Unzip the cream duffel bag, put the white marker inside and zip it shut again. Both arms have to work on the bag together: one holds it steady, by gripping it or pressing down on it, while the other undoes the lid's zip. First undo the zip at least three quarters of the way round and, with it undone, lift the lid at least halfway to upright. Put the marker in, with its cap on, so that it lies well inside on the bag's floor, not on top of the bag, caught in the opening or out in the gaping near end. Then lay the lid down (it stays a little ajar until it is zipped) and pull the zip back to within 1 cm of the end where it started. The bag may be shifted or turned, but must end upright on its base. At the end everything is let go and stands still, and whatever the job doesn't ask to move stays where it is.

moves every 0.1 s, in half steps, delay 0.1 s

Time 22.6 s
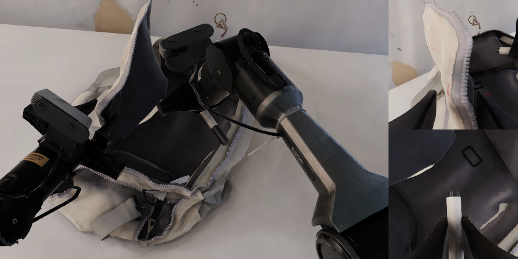C556 R497640365478587543588499548012 L465628346538529588584529454035

R499496504
R501498504
R501498504
R501498504
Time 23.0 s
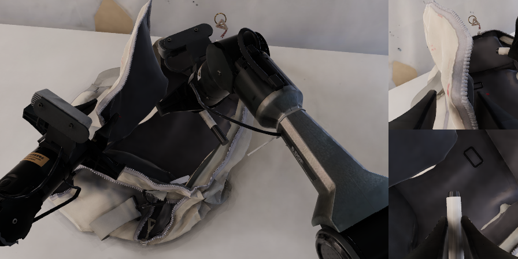C556 R496640365477587543588499548012 L465628346538529588584529454035

R503498504
hold
hold
hold
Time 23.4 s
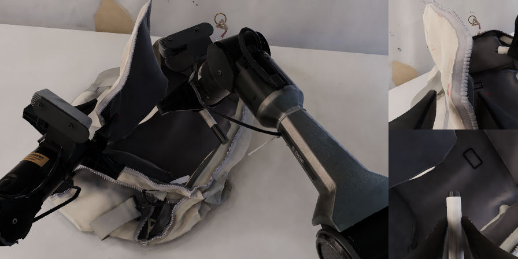C556 R497639366477587544588499548012 L465628346538529588584529454035

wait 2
R494540511
R485580524
R482614531
R480630531
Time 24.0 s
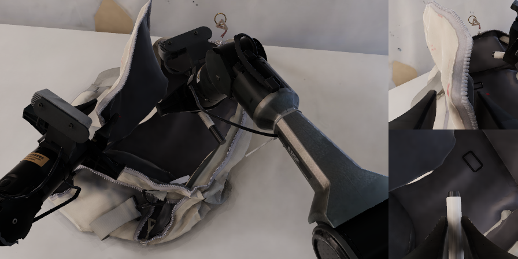C556 R496645369476586545588499548012 L465628346538529588584529454035

R480624527
R477614525
R477606523
R477618523
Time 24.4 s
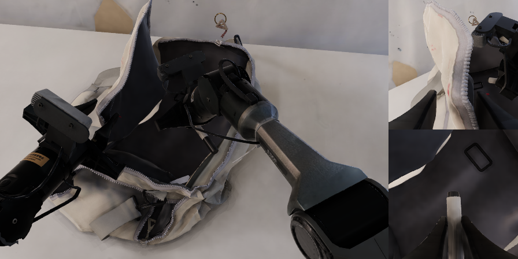C556 R493662374476586545588500547012 L465628346538529588584529454035

R484610516495498497490
R489576508
R487528508
R487508506
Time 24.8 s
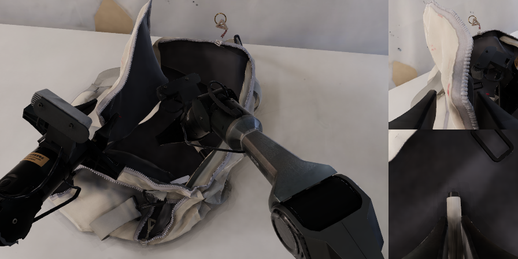C556 R492679376477588543588500547012 L465628346538529588584529454035

R490508501
R490504499
R492504497
R492502497
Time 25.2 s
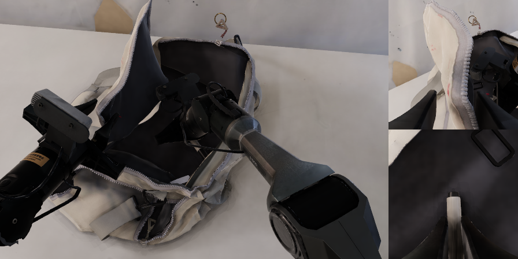C556 R492680377477587544588500547012 L465628346538529588584529454035

R491502495500498498516
R491502495500498498516
R493502497500498498513
R497502496
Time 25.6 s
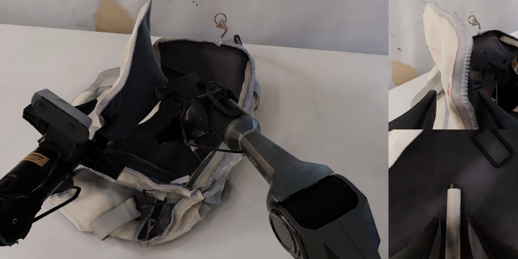C556 R491680377477587544588499547026 L465628346538529588584529454035

R499502496
hold
hold
hold
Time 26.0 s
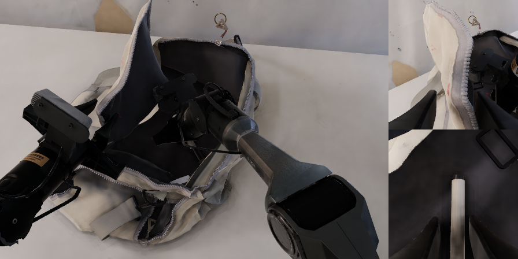C556 R490680377477587544588499548027 L465628346538529588584529454035

hold
R510456486
R516410473
R519372467502500502500
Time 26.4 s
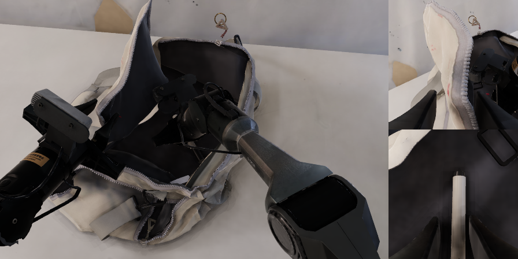C556 R491678375477588543587499548027 L465628346538529588584529454035

R521352467507500503500
R525352464509502505500
R529360462509502505500
R538364468511504506522
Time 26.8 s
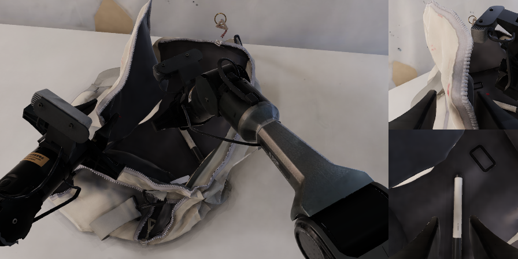C556 R493654370475585546587499549027 L465628346538529588584529454035

R547368475515506508522
R582404508522518511512
R610438537528526512500
R630470562534532513500
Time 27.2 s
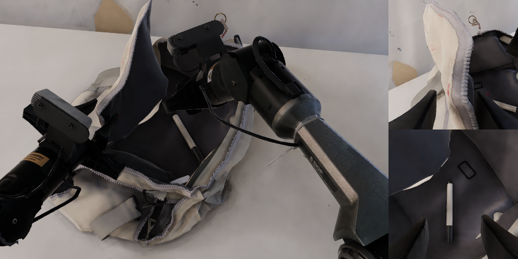C556 R501635367474580554589498545049 L465628346538529588584529454035

R636480573538534513500
R636478575542534512500
R634474576544534512500
R634472576546532510500
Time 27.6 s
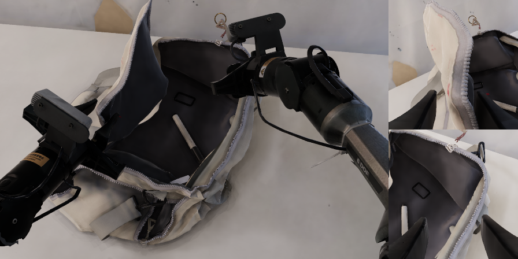C556 R524633378482567572596497527049 L465628346538529588584529454035

R636472573546530510500
R592476549533520505500
R550486527519510503500
R516496510508504503500
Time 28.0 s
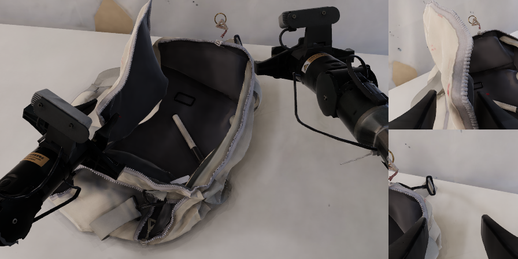C556 R543628387491551586599497512049 L465628346538529588584529454035

R505498505
R503500504
hold
hold
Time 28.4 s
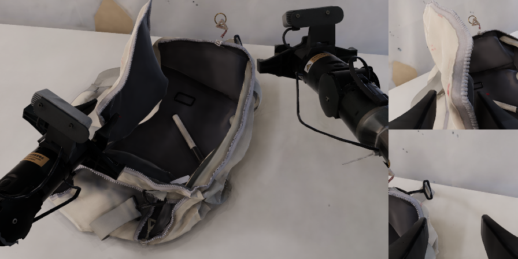C556 R544628388491549587599497512049 L465628346538529588584529454035

hold
hold
hold
hold
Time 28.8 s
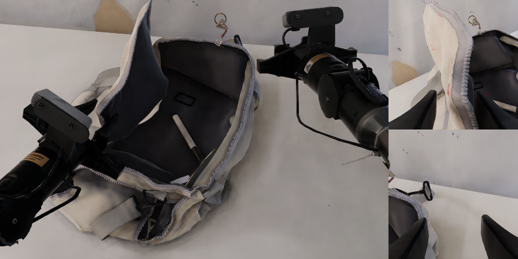C556 R544628388491548587599497512049 L465628346538529588584529454035

L519500493506504513500
L536500485514510528500
L557506478523514547500
L571512476528516557500
L576522477531516564500
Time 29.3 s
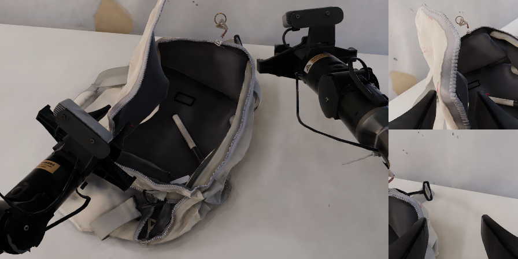C556 R544628388491548587599497512049 L472629343539529587574546451035

L574530477534516566500
L570540478534516566500
L568546478534516566500
L560550481531516562500
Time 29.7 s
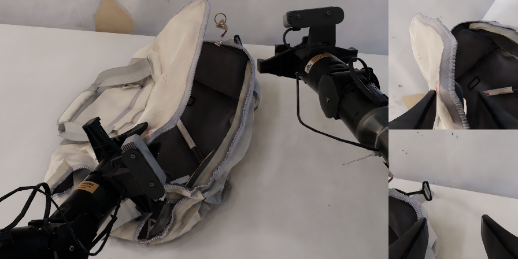C556 R544628388492548587599497511049 L484636338538529588545577455035

L552554482531516560500
L542552486528514553500
L535548489525514547500
L525538494519510536509
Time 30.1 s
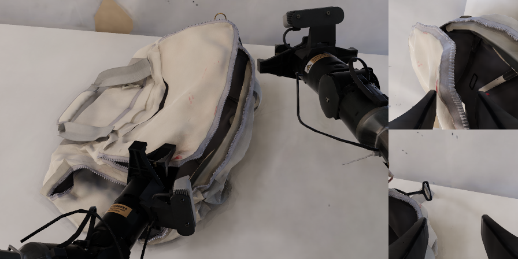C556 R544628388492548587599497511049 L492646334537528588511593466035

L520528497516508528509
L507510479512506514515
L494496460507504507511
L478488443504502501505
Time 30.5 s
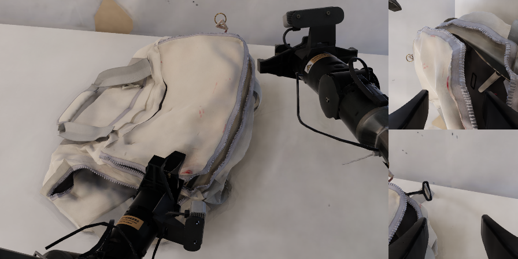C556 R544628388492548587599497511049 L495651332538527589495596473052

L466482434
L470470462482496476500
L477460491463496455500
L485456510448496437500
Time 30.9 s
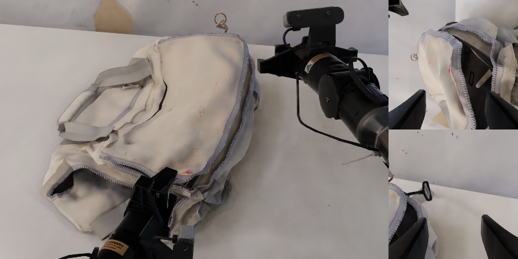C556 R544628388492548587599497511049 L491647323539527588501595470054

L488458516440498434500
L491460520438498434500
L494456525436496436500
L496462539433490441540
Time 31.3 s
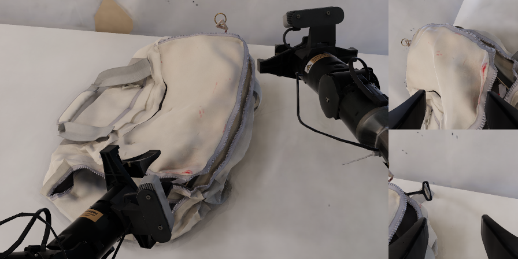C556 R544628388492548587599497511049 L488639327548538579535575443054

L491470550428486448540
L488490568423482458526
L483506579420478467506
L483526593416476476500
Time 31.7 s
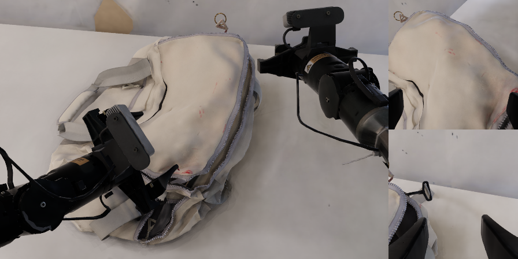C556 R544628388492548587599497511049 L486634337553552567559535427094

L478544600413474482500
L473554607412472490500
L471554609412472492500
R478496515502496500500 L470556611415470498500
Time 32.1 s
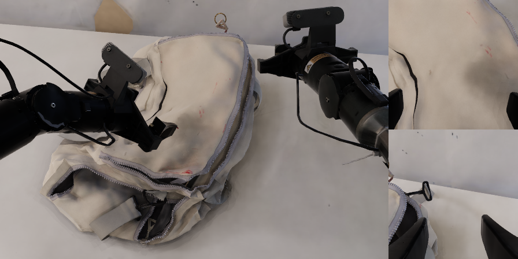C556 R544628388492548587599497511049 L483640356551573546572494431094

R454494529502492500500 L466556614418470504500
R435488542504488499500 L473572597432474508500
R423486541506486499500 L481586578447478510500
R421486542506486499500 L496604545467488507500
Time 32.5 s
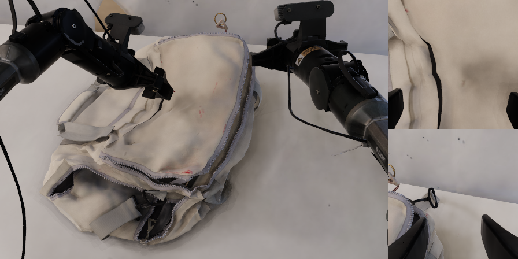C556 R539628393489546588599498514049 L479650376545587521582469451094

R421486542508486501500 L509610523482494505500
R423486541508486501500 L507586507492498503500
R423486541508488501500 L507560505
R421486542508488501500 L505540503
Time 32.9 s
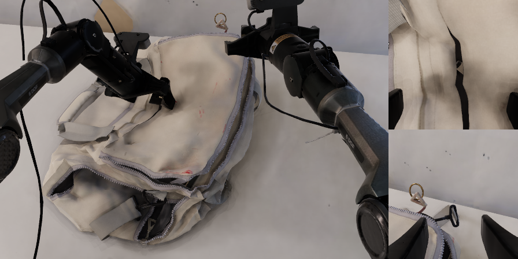C556 R528626400483542589598498520049 L479667380541590513585467459094

R421484540510488501500 L504534501
R445488524506490499500 L504536499
R467492509504494499500 L504538497
R484494500 L504536497
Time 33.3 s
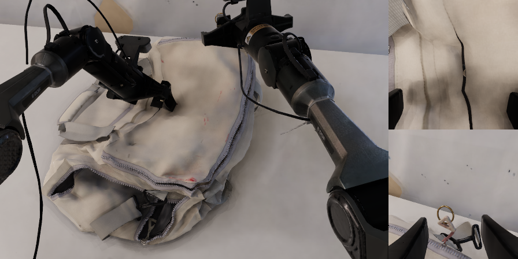C556 R517625406478538590597498525049 L480669381542589515585468458094

R492492499 L503534495
R492490499 L503530493
R492490499 L501528494
R492492499 L501528494
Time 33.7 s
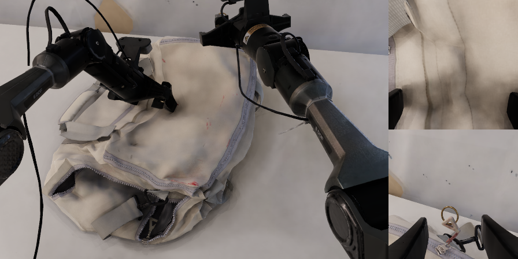C556 R517625406477538590597498526049 L480670382542589516584467458094

R492496497 L501528492
R494500499 L501528492
L501526492
L499526492
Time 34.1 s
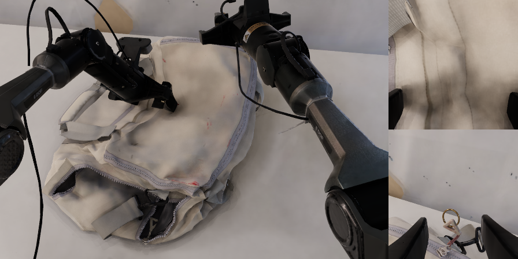C556 R516624406477537590597497526049 L480670382543589516584467458094

L499524492
L499522492
L497522492
L497522492
L497522492
L497522492
L497522492
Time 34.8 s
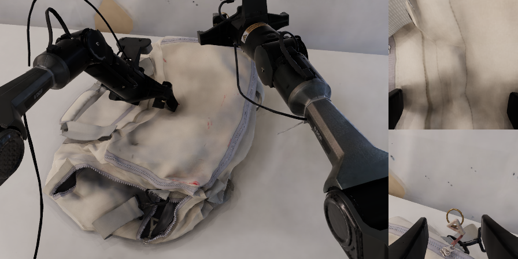C556 R516624406477537590596497526049 L480670382543589516584466458094

L497522492
L497522492
L497522492
R498514514 L497526492
R494528529498500498500 L497532492
R491540538 L497532492
R492546542 L497530492497502505500
R492544542 L497530492495502505500
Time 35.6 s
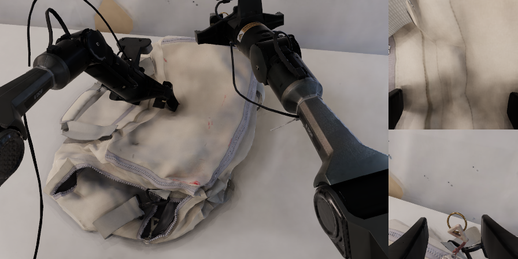C556 R514629411477538590596497526049 L481670382544588516584466458094

R492542542502500500500 L495530491495502505500
R496528527 L497530490495502505500
R500514512 L495530491495502505500
L495530491495502505500
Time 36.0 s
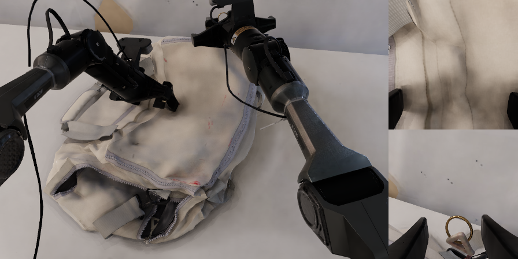C556 R513636417476538589596497526049 L481670382544588516584466458094

R502492502 L495530491495502505500
R502492502502500500490 L495530493495502505500
R502494502500500500490 L495530491495502505500
R502498500500500500495 L495530491495502505500
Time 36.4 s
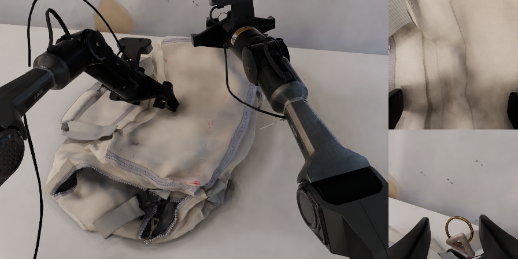C556 R513635417476538590596497526042 L481670382544588516584466458094

L495530491495502505500
L495530491495502505500
L495530491495502505500
R502500500500502500460 L495530491495502505500
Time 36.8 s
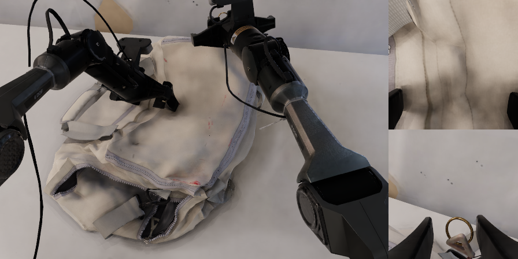C556 R513635417476538590596497527040 L481670382544588516584466458094

R502498500500502500460 L495530491495502505500
R502496500500500500474 L495530491495502505500
R500498500500500500478 L495530491495502505500
R500496500500500502478 L495530491495502505500
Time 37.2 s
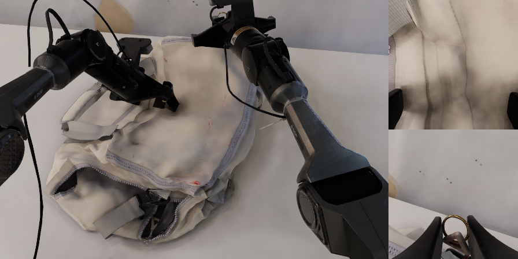C556 R513636417477538590596497526022 L481670382544588516584466458094

R500498500500500502478 L495530491495502505500
R518498497498502500490 L495530491495502505500
R534500495496506499490 L495530491495502505500
R546502485494508499490 L495530491495502505500
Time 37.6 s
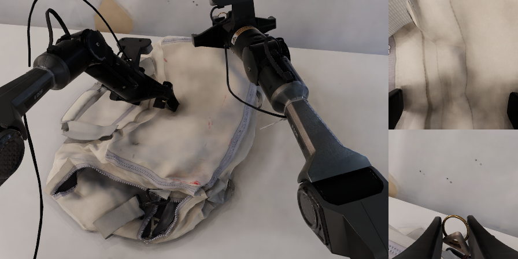C556 R514635417477539589597497526022 L481670382544588516584466458094

R553504476494508499490 L495530491495502505500
R552504468494508499490 L495530491495502505500
R550502467496506499490 L495530491495502505500
R551500464496506499490 L495530491495502505500
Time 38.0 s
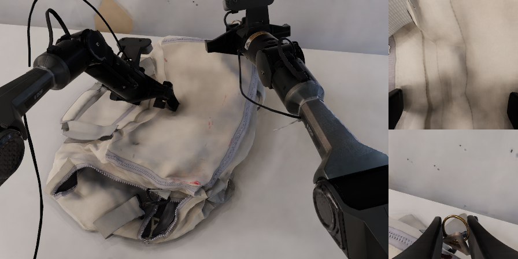C556 R521638412481544588597497523022 L481670382544588516584465458094

R553498462498508498490 L495530491495502505500
R553502462498508498490 L495530491495502505500
R551506462498508498490 L495530491495502507500
R544512457496506499490 L495530491495502507500
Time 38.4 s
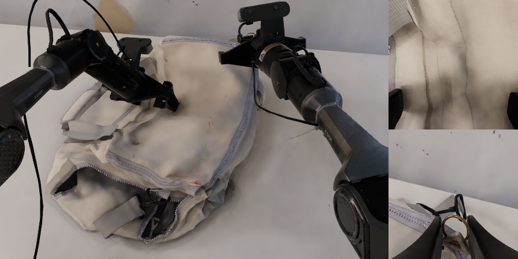C556 R528640405484548586598497520022 L481670382544588517584465458094

R539514450496504499490 L495530491495502505500
R524512444496502499490 L495530491495502505500
R512508444496500499490 L495530491495502505500
R498504442496498501490 L495530491495502505500
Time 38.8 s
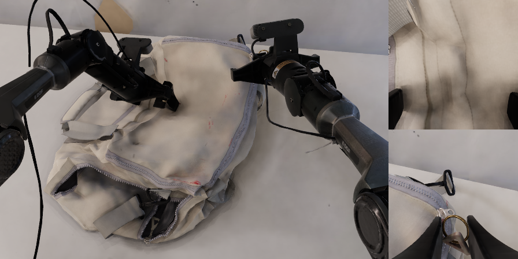C556 R533644396487552584598497518022 L481670382544588517584465458094

R489502439496496499490 L495530491495502507500
R478502432494494499490 L495530491495502507500
R473502427492492497490 L495530491495502505500
R468504420490490497490 L495530491495502505500
